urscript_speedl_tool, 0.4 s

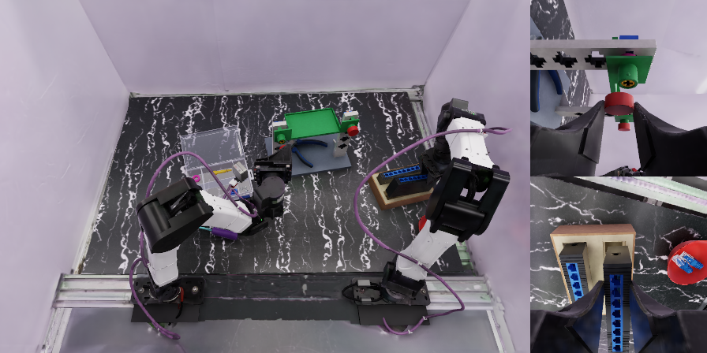R 463 830 489, 31 95 1, 24 -8 -97, 27. L 40 755 532, 2 2 100, 1 -100 2, 30. Camera 939, -2 86 51, 100 2 0

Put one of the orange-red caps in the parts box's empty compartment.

speedl(in_tool([0.001, -0.010, 0.003, -0.08, 0.00, -0.02]), a=5) # right
rq_move(213) # right
speedl(in_tool([0.001, 0.000, 0.001, 0.00, 0.00, 0.00]), a=5) # left
rq_move(201) # left
